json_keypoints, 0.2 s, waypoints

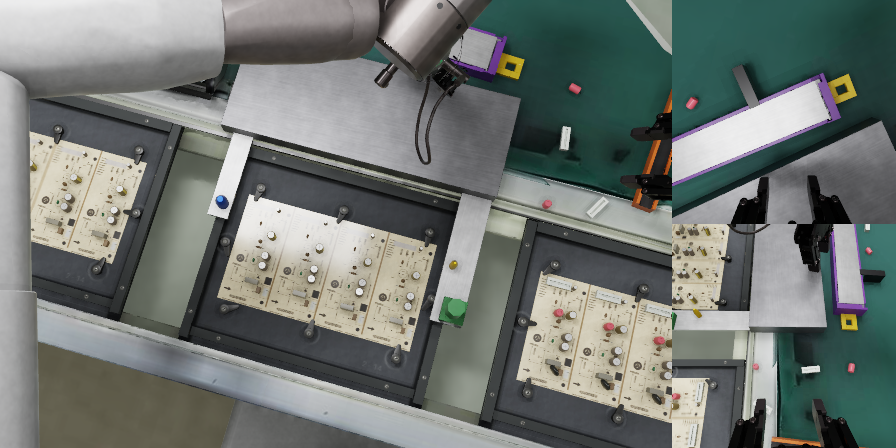R 445 -172 101, 0 65 -76, 100 0 1, 43. L 498 59 59, 25 -6 -97, -42 -91 -5, 36. Camera 141 45 854, 20 8 -98, 27 -96 -2
{"right": {"points": [444.6, -250.8, 192.0, 413.5, -172.4, 101.0, 476.7, -172.4, 101.4]}, "left": {"points": [468.1, 66.3, 175.0, 486.7, 33.4, 57.7, 510.2, 84.0, 60.5]}}

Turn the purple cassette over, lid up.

{"right": {"points": [444.7, -251.0, 192.0, 413.3, -172.4, 101.1, 477.0, -172.4, 101.4]}, "left": {"points": [495.0, 64.9, 170.6, 519.6, 30.5, 55.0, 536.8, 83.1, 56.2]}}
